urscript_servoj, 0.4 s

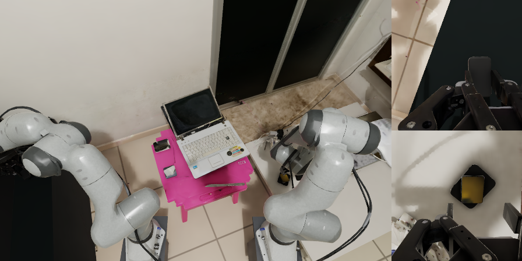R joints -19 26 1 -155 26 181 -57, 338 -453 102, 0 0 -100, -25 97 0, 68. L joints 39 41 35 -82 -12 99 34, 236 889 330, -26 -22 -94, -65 76 0, 29. Camera -190 40 1388, 53 3 -85, 1 -100 -2
servoj([-0.3275, 0.4519, 0.0168, -2.7130, 0.4513, 3.1647, -1.0019]) # right
rq_move(57) # right
servoj([0.6803, 0.7079, 0.6101, -1.4397, -0.2138, 1.7206, 0.5997]) # left
rq_move(170) # left

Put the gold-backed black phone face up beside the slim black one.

servoj([-0.4147, 0.6145, 0.0930, -2.6505, 0.4445, 3.2729, -1.0182]) # right
rq_move(58) # right
servoj([0.5661, 0.5566, 0.6192, -1.6930, -0.1235, 1.8541, 0.6570]) # left
rq_move(255) # left
